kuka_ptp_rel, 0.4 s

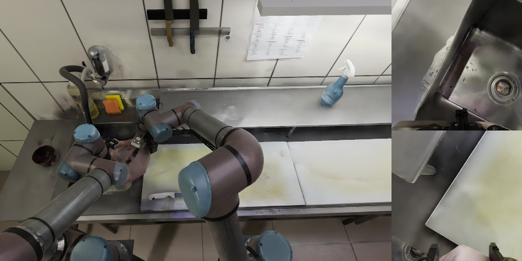R joints 120 -60 89 -118 -82 -92, 477 178 280, -9 13 -99, -84 -54 0, 62. L joints 74 -101 137 -125 -88 48, 359 342 280, 0 2 -100, 90 44 1, 0. Camera -94 -32 1242, 57 -2 -82, -3 -100 0

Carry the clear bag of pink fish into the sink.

R: PTP_REL {A1 0.32, A2 0.93, A3 -1.57, A4 1.01, A5 0.24, A6 -0.85}
R: GRIP(60.9)
L: PTP_REL {A1 0.48, A2 -0.03, A3 0.00, A4 0.33, A5 0.22, A6 -0.87}
L: GRIP(0.5)
